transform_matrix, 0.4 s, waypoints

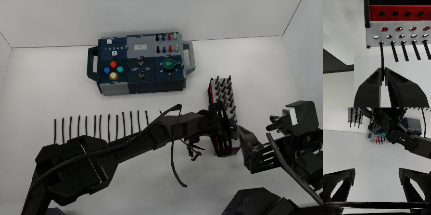R 168 -247 385, 79 22 -57, -23 97 6, 71. L 238 -272 150, 6 -67 -74, 100 -1 9, 3. Camera -31 -39 931, 43 -2 -90, -9 -100 -2
right matrix: -0.568 -0.231 0.790 0.168 -0.084 0.971 0.223 -0.247 -0.819 0.060 -0.571 0.385; gripper: 0.071
left matrix: 0.065 0.996 0.057 0.238 0.741 -0.010 -0.671 -0.272 -0.668 0.086 -0.739 0.150; gripper: 0.003

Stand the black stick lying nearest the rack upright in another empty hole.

right matrix: -0.568 -0.231 0.790 0.168 -0.084 0.971 0.224 -0.247 -0.819 0.061 -0.570 0.386
left matrix: 0.056 0.997 0.061 0.239 0.740 -0.001 -0.672 -0.272 -0.670 0.083 -0.738 0.132; gripper: 0.000
